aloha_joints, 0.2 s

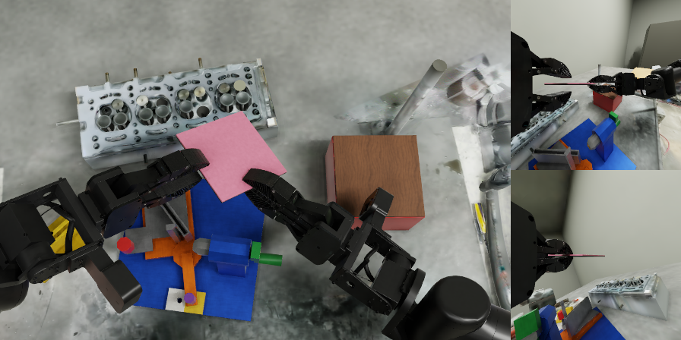R joints -7 -57 45 -137 -152 -8 12, 391 -1 245, 65 75 13, -23 36 -91, 5. L joints -9 53 -5 -132 -19 -19 -51, 409 80 271, 44 -79 -43, -23 36 -90, 33. Camera 156 16 993, 32 -3 -95, -9 -100 0
[-0.162, 0.929, -0.096, -2.302, -0.337, -0.329, -0.888, 0.32, -0.115, -1.003, 0.787, -2.393, -2.657, -0.142, 0.212, 0.05]

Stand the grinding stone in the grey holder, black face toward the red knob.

[-0.217, 0.891, -0.173, -2.286, -0.377, -0.303, -0.894, 0.32, -0.114, -1.003, 0.787, -2.393, -2.657, -0.142, 0.212, 0.00]
